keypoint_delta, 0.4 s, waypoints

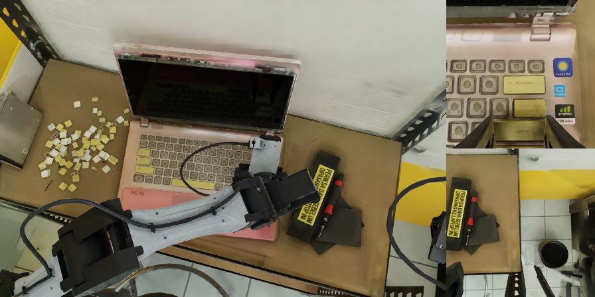R 349 584 71, 14 88 45, 97 -2 -25, 98. L 75 849 236, 5 80 60, 100 1 -9, 39. Camera 895, 0 95 32, 100 0 0

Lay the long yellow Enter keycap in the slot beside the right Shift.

R500500500496500501504500499 L498506497496501500505501499
